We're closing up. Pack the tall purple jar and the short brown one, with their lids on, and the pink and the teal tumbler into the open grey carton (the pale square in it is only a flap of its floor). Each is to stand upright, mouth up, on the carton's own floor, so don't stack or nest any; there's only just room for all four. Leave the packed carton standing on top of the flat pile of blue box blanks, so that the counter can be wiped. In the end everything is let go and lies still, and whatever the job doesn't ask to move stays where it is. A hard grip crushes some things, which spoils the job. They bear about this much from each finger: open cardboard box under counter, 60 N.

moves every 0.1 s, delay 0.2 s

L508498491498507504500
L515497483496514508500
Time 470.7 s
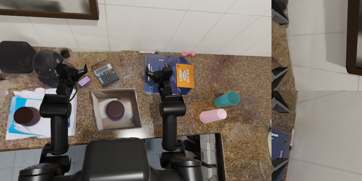C574 R550706355484526595599501516107e564705218 L437705354514525596599500486107e426705217

L517495479495516509500
L517496479495516509500e458487496
L518495479496516510500e459485498
L516497478496516511500
L518496478495516510500
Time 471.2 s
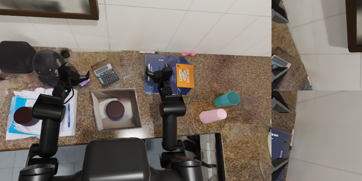C574 R550706355484526595599501516107e564705218 L444703345533535588592510462107e413701216

L517495479495516510500
L517493480496516510500
L517494480496516510500
L518494480496516509500
L517493480496516509500
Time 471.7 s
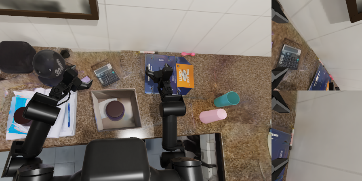C574 R550706355484526595599501516107e564705218 L453702333549549572574521436107e397693219

L517493480496516510500
L516493481496516510500
L517493481496516510500
L516493481496516510500
L517493481497516509500
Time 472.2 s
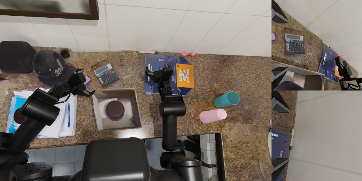C574 R550706355484526595599501516107e564705218 L463699320559565549545524414107e387682229

L516493482497516509500
L516493481496516510500
L516492482497516510500
L517491482497516509500
L516492482497516509500
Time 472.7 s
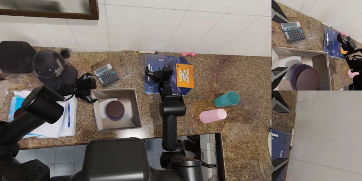C574 R550706355484526595599501516107e564705218 L472697308558577525513522403107e383671241

L517492482497516509500
L518492482497516509500
L518492482497517509500
L517492482497517509500
L516493484497515508500
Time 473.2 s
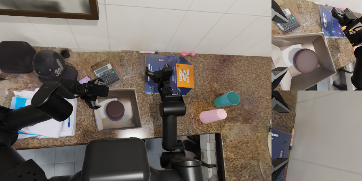C574 R550706355484526595599501516107e564705218 L480695297549587502481513403107e387662254

L514494487498512507500
L512495490498510506500
L507497495499506503500
L505498497500504502500
L505498495499505503500
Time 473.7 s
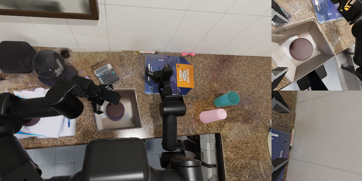C574 R550706355484526595599501516107e564705218 L486693290538592490462506408107e393656263

L506498494499505503500
L505498496500504503500
L505498495499504503500
L505498495499505502500
L505498496499504502500
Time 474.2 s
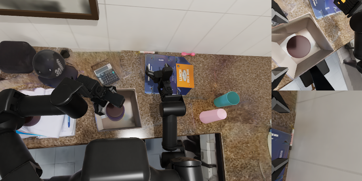C574 R550706355484526595599501516107e564705218 L488692286532593485453501412107e396653267

L503499498
hold
hold
hold
L503514499
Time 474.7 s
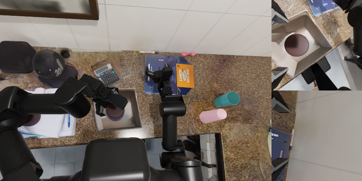C574 R550706355484526595599501516107e564705218 L489691285530594483450500413107e398653269

L505527497
L506531493
L506526493
L506521495
L504513497
L503510497
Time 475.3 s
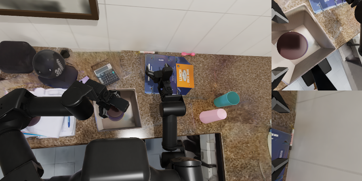C574 R550706355484526595599501516107e564705218 L492702284530594483451500413107e399657268

L504510498
L504511497
L503509497
L502508497
L503508498
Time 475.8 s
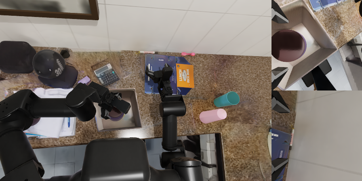C574 R550706355484526595599501516107e564705218 L493707283530594483451500413107e400660267

L503508498
L502507498
L501504498500500500465
L501502499500500500465
L501501499500501500473
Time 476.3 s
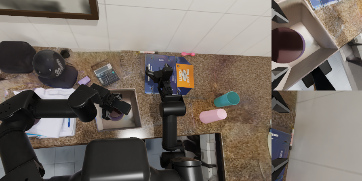C574 R550706355484526595599501516107e564705218 L494711282530594483451500413103e401661267

L501501499500501500482
L500501499500500500482
L500501499500500500482
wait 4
L507493496
L513485493
L520487490
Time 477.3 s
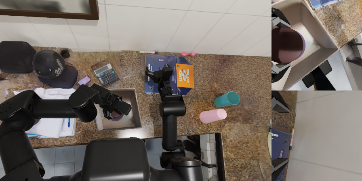C574 R550706355484526595599501516107e564705218 L494711282529594483451500413090e402662268

L521491493
L519495493
L511496496
L509496497
L509496498
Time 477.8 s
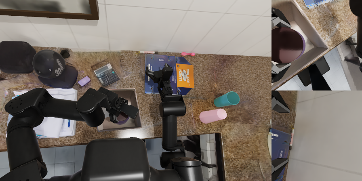C574 R550706355484526595599501516107e564705218 L502708277529594482450499413090e410662271

L510496497
L509496498
L508496499
L508496499
L507497499
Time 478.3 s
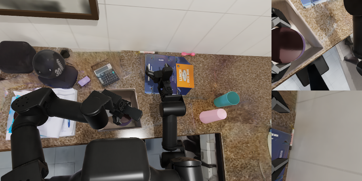C574 R550706355484526595599501516107e564705218 L506708275529594482450499413090e414663273

L506497500
L503496501
L501496502
L501497502
L501497502
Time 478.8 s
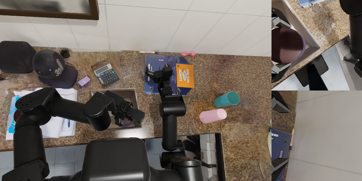C574 R550706355484526595599501516107e564705218 L508708273529594482450499413090e416663274

L501496502
L501497502
L501498502
hold
hold
hold
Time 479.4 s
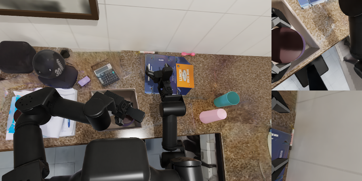C574 R550706355484526595599501516107e564705218 L509707274529594483450500413090e416663274

hold
L499503500
L499506501
L498506500
L497507500499500500490
L498508500
L498507500
L498505499499499500514
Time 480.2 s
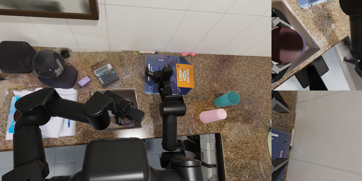C574 R550706355484526595599501516107e564705218 L508709275530594483450500414090e416664273

L498503499500499500513
L499502499500500500510
L498502498
L498503499
L498503499
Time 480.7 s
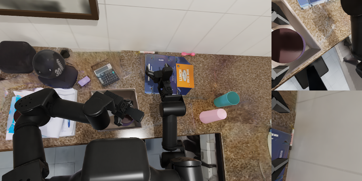C574 R550706355484526595599501516107e564705218 L509710275531594483450501414102e415665272

L499502499
hold
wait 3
L495487502
L491473504
L484469508
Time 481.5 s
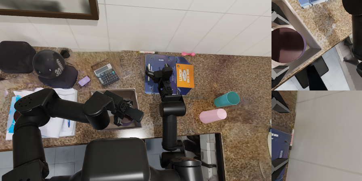C574 R550706355484526595599501516107e564705218 L508710274530594482450500414102e414664272

L477473507
L470485505
L466495503502499501500
L464500501
L464501499
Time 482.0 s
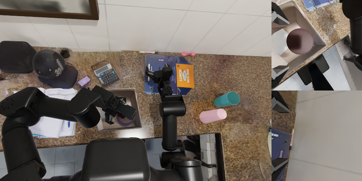C574 R550706355484526595599501516107e564705218 L497699276530594483450500414102e404658270

L463502499501499501500
L463502499
L464502499
L463502500501499501500
L463502499
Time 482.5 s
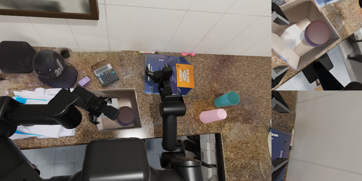C574 R550706355484526595599501516107e564705218 L477700277529594484450501414102e386654257

L463502499500499502500
L463502500
L463502500501499501500
L462503500
L462503499501499502500
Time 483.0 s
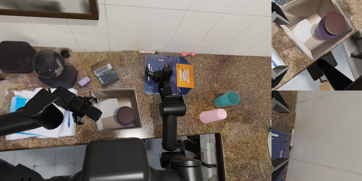C574 R550706355484526595599501516107e564705218 L459701277527595485449501414102e373648241

L462502500
L463502500
L463502500501499502500
L462503500
L463502500
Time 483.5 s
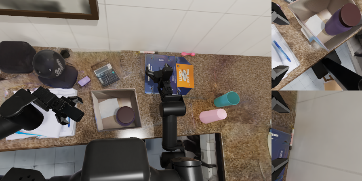C574 R550706355484526595599501516107e564705218 L443702277526596486449501414102e366640227

L462502499501498502500
L463502499
L463502499
L462503500
L462503499500499502500
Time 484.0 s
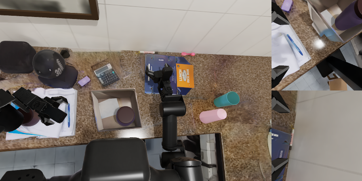C574 R550706355484526595599501516107e564705218 L423704277524596488449502414102e363631214

L463503499
L463503499501499502500
L463503499
L463502498
L463503499501499502505
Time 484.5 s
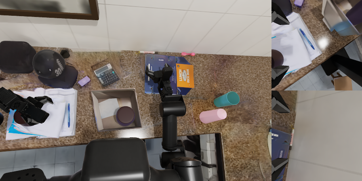C574 R550706355484526595599501516107e564705218 L406705277522597489450501414102e363626208

L462503499501499502505
L463503498
L463503499500499502500
L478502500
L481501500
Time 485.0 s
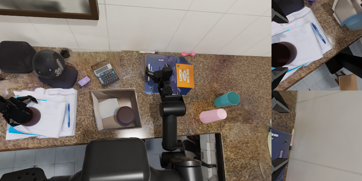C574 R550706355484526595599501516107e564705218 L388706277521597490450502413106e364624206

L479501499
L477502500501500501500
L488502501
L491501501
L490501500
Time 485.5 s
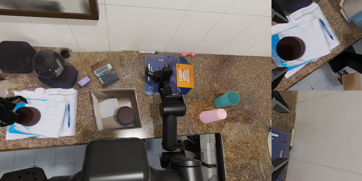C574 R550706355484526595599501516107e564705218 L377706277519598491451501413107e364624206

L489501500
L491501501
L493501501
L493501501
L493500501
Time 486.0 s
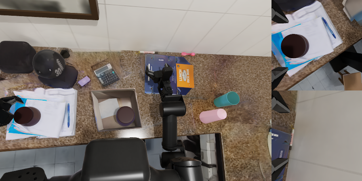C574 R550706355484526595599501516107e564705218 L372707277519598491451501413107e364624207

L493500501
L496500501
hold
hold
hold
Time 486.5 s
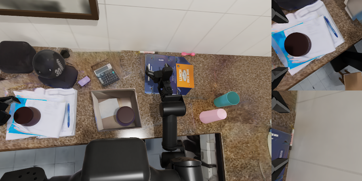C574 R550706355484526595599501516107e564705218 L369707277519598491451501413107e363625208

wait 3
L501514500
L502528500
L505531497
L505526496
L504521497
L503512498
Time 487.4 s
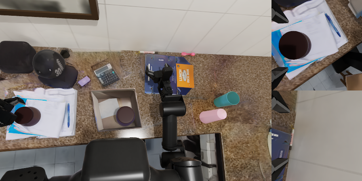C574 R550706355484526595599501516107e564705218 L370716277519598491450502413107e363628210

L502510498
L502511499
L503511498
L502509498
L502508498
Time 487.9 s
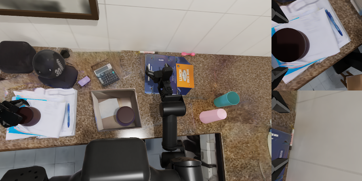C574 R550706355484526595599501516107e564705218 L372723277519598491450502413107e363630211

L502508499
L502508499
L501507499
L500504499500500501467
L500502499500500501467
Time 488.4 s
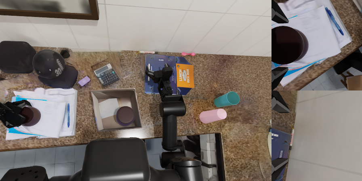C574 R550706355484526595599501516107e564705218 L373726276519598491450502413107e363631212

L501501499500500500475
L500501499500500500483
L500501499500500500483
L500501499500500500483
hold
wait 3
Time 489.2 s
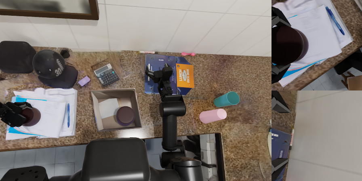C574 R550706355484526595599501516107e564705218 L373727276518598491450502413092e363630212

L501486499
L502471499
L512467505
L522471510
L530476510502502500490
L531479510
L532480510501502500490
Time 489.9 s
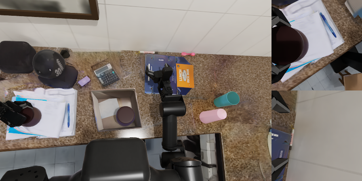C574 R550706355484526595599501516107e564705218 L379717276518598490450500413092e363626209

L532480509
L533480510502502500490
L534480510502503500490
L534480510502503499490
L534480510502502499490
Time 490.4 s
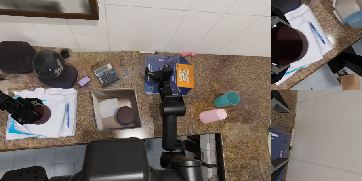C574 R550706355484526595599501516107e564705218 L395709278516598489448499415092e363625208

L533480510
L534480510502503500490
L534481510502503500490
L535481510502503499490
L536483509501503499490
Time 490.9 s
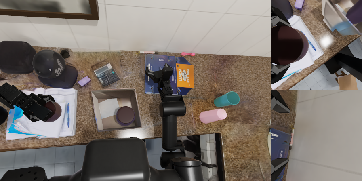C574 R550706355484526595599501516107e564705218 L411701280516598489445499416092e363628213

L536484510
L537486510502502499490
L537487510503503500490
L538489509502503500490
L539490509501503499490
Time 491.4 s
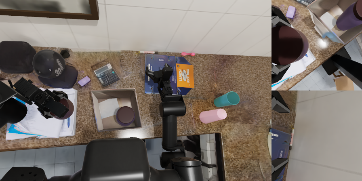C574 R550706355484526595599501516107e564705218 L428695283515598488443499418092e365637224

L539492509502503499490
L539495509502502499490
L539496508501502499490
L539496508501503499490e518505536
L538496507501503499490e519498536
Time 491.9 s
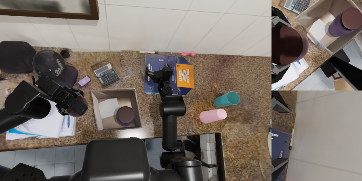C574 R550706355484526595599501516107e564705218 L449693286514598489441499419092e374649241

L535494509501503500490
L537494510
L538496509501502500490
L523496505e513487522
L520496504e510481519
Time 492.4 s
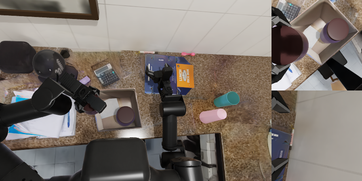C574 R550706355484526595599501516107e564705218 L465693288514598488439499421092e384652256

L519494509502501501490
L522495507
L513496504
L511496504e506484510
L511496504e506481511
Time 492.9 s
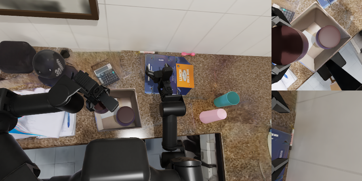C574 R550706355484526595599501516107e564705218 L476693289514598488437499422092e392649265

L510494506
L509495505
L509497504501501500490
L508497503e505488506
L508496503e505486506
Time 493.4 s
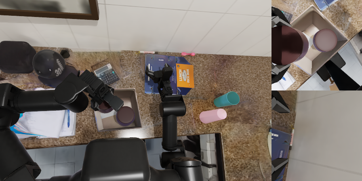C574 R550706355484526595599501516107e564705218 L481693290513598488437499423092e396645269

L507494505
L505496504
L502497502
L501497502
L501496502
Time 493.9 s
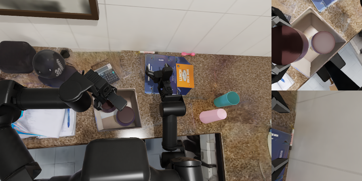C574 R550706355484526595599501516107e564705218 L484693291513598488436499423092e398642272

L501496502
L501496502
L501497501
hold
hold
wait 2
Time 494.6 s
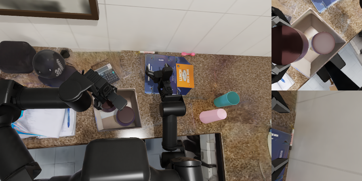C574 R550706355484526595599501516107e564705218 L484692291513598488436500423092e398642272

hold
L499511501501501501490
L498522501502501502490
L497531499
L499533497
L499534497
L499534497
L499534497
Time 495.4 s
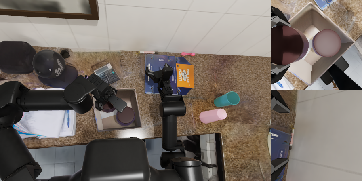C574 R550706355484526595599501516107e564705218 L484703292512599491436501423092e398646271

L499534497
L499534497
L499533497
L499521497
L500518497
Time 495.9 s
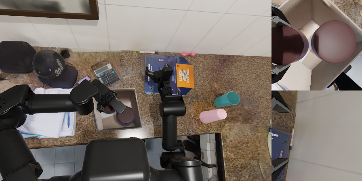C574 R550706355484526595599501516107e564705218 L484721292512599491436501423092e399653269

L501519499
L499520497
L499514497
L500512498
L500511498
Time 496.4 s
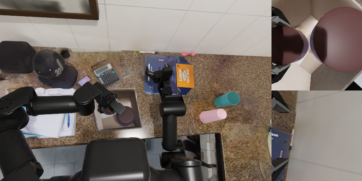C574 R550706355484526595599501516107e564705218 L483729292512599490436500423092e400656269

L500510498
L500510498
L500510498
L500509498
L500508498
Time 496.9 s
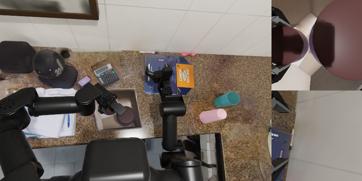C574 R550706355484526595599501516107e564705218 L483732292512599491436500423092e400658268

L500505498500500500514
L500503498500500500513
L500502499500500500510
L499502499
L500502498
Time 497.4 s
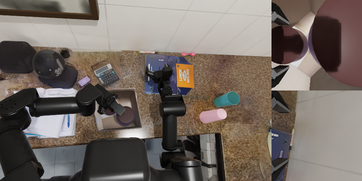C574 R550706355484526595599501516107e564705218 L484734292512599491436500423102e401659268

L500502498
L499501499
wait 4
R495499490498500500492 L499486501
R490499481496500500492 L498471501
R486498477496499501487e511499487 L499462505
R486499476496499501491e515498487 L498462506
R489499476495499500487 L498462504
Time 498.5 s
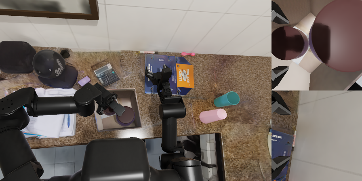C574 R548705350484529594599502516099e564705216 L483728291511599489436499423104e399656268

R486499476495499501491 L499462503501498498500
R487498476496500501487e508499489 L502468494500494492490
R486499476496499501491e511498490 L504475486499491488490
R488499476495499499487 L504486480497489486482
R487499476495499500491 L505492478497489485488
